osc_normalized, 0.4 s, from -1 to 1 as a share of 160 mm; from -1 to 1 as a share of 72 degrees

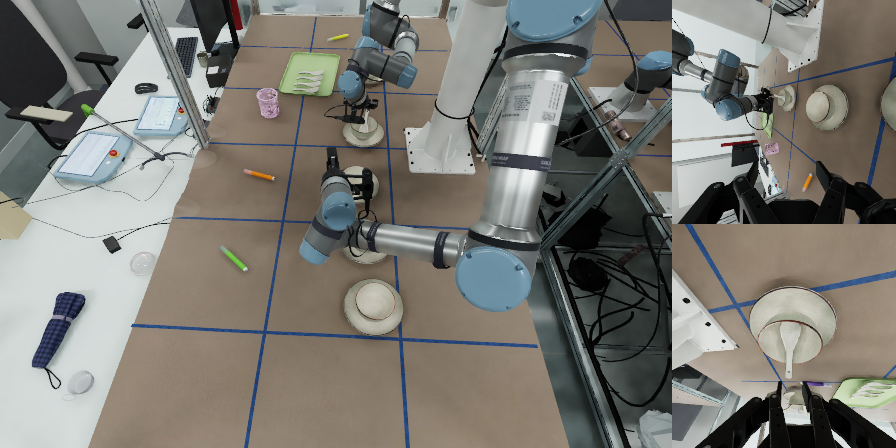R 314 -99 136, -22 -63 -74, 97 -24 -8, 35. L 425 377 271, 10 -89 -45, -6 44 -89, 87. Camera 385 1103 1016, 2 -57 -82, -100 -4 0

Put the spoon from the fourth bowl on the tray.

[-0.093, -0.212, -0.200, 0.058, -0.023, -0.005, 0.22, 0.000, 0.000, 0.000, 0.000, 0.000, 0.000, -1.00]
